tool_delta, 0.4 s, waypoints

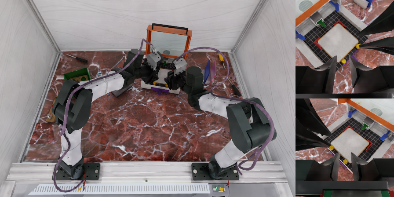R 112 718 548, -53 30 80, 83 -2 56, 27. L 46 718 563, 73 48 49, 55 3 -84, 28. Camera 857, 1 86 51, 100 -1 0

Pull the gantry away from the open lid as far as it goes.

R500500500500500500501 L499499502500500500501
